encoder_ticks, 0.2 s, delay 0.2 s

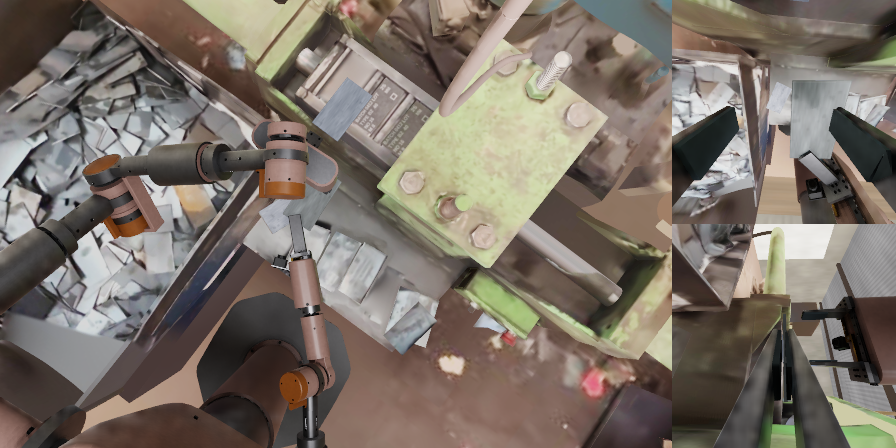R joints 93 -107 -121 -86 -142 -12 39, 445 99 258, 76 65 -1, 0 0 100, 2. L joints -145 -96 143 -79 -43 115 -59, 529 134 305, 0 0 -100, -4 -100 0, 78. Camera 404 -13 1329, 7 4 -100, 51 -86 0
3104,831,666,1074,435,1916,2494,2,399,960,3672,1147,1563,3356,1380,78

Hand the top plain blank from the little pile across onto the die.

3165,836,692,1104,453,1908,2509,0,483,1120,3634,941,1530,3405,1383,78
